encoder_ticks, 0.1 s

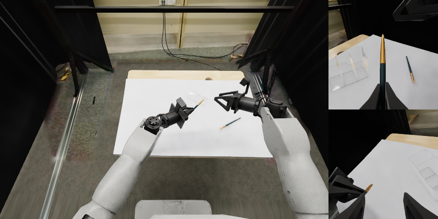R joints 2 -23 1 100 -28 -41 45, 567 -184 228, 52 78 -34, 63 -62 -47, 49. L joints 2 14 -27 -92 9 8 34, 541 -69 163, 48 -85 -20, -86 -50 4, 6. Torso joints -275. Camera 160 62 819, 51 0 -86, 0 -100 0
2071,1791,2054,3181,1731,1577,2556,49,2072,2212,1742,1005,2147,2138,2433,6,-275

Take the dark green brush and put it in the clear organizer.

2031,1788,2098,3124,1695,1609,2663,40,2105,2216,1766,1056,2202,2034,2513,0,-275
